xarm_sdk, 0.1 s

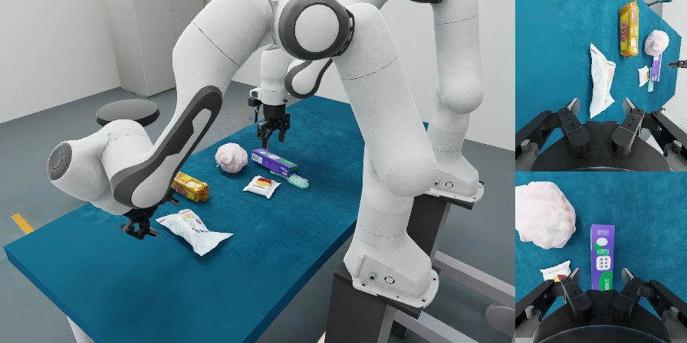R 484 6 104, 0 -1 -100, -13 -99 1, 73. L 436 533 129, 3 -62 -78, -7 -78 62, 76. Camera -198 980 712, 52 -68 -52, -79 -61 0
right.set_servo_cartesian([483.6, 5.6, 104.4, 179.6, 0.2, -7.5])
right.set_gripper_position(728)
left.set_servo_cartesian([435.8, 532.5, 128.7, 141.6, -4.2, -2.1])
left.set_gripper_position(759)

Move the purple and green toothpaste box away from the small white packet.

right.set_servo_cartesian([482.1, 5.3, 88.8, 179.6, 0.1, -7.6])
right.set_gripper_position(730)
left.set_servo_cartesian([435.7, 532.7, 128.6, 141.7, -4.2, -2.1])
